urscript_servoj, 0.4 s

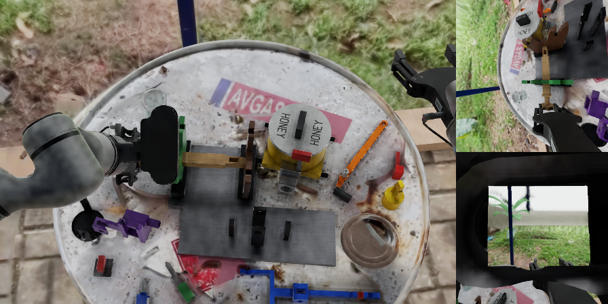R joints 24 122 -66 -122 -158 -68 170, 525 -222 254, 96 16 -25, 17 -99 2, 66. L joints -47 -78 119 98 131 77 -148, 461 199 62, 50 -5 -86, -86 4 -50, 36. Camera 12 29 846, 51 2 -86, 4 -100 0
servoj([0.4255, 2.1314, -1.1462, -2.1330, -2.7522, -1.1885, 2.9697]) # right
rq_move(0) # right
servoj([-0.8157, -1.3539, 2.0732, 1.7185, 2.2857, 1.3364, -2.5820]) # left
rq_move(115) # left

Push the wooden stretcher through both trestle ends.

servoj([-0.8175, -1.3606, 2.0756, 1.7028, 2.2853, 1.3275, -2.5707]) # left
rq_move(255) # left
